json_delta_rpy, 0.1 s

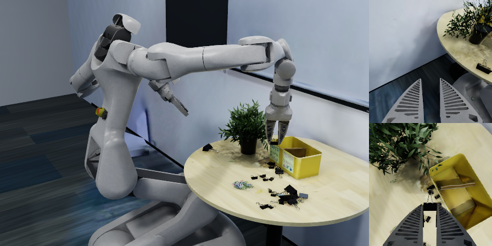R 399 -180 143, 9 19 -98, 86 -51 -2, 31. L 277 394 112, 59 -26 -76, -40 -92 0, 40. Base. Camera -652 -1493 819, 41 84 -34, 90 -44 0

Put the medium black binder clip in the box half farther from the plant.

{"right": {"position": {"x": 6.6, "y": -4.5, "z": 0.1}, "rotation": {"roll": 0.3, "pitch": 0.2, "yaw": -5.6}, "grip": 0.23}, "left": {"grip": 0.34}}
